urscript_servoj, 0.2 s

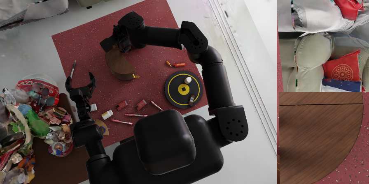R joints -89 -14 104 -69 -21 33 67, 533 -29 206, -6 12 -99, 96 29 -3, 19. L joints 19 10 4 -136 9 38 -6, 476 222 272, 95 -17 -27, -17 -99 1, 94. Camera 138 42 1349, 12 -5 -99, -38 -92 0
servoj([-1.5588, -0.2497, 1.8197, -1.2010, -0.3712, 0.5749, 1.1721]) # right
rq_move(203) # right
servoj([0.3345, 0.1768, 0.0631, -2.3821, 0.1624, 0.6716, -0.0978]) # left
rq_move(0) # left

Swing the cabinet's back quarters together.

servoj([-1.6084, -0.2924, 1.8116, -1.2401, -0.3763, 0.5762, 1.2085]) # right
rq_move(202) # right
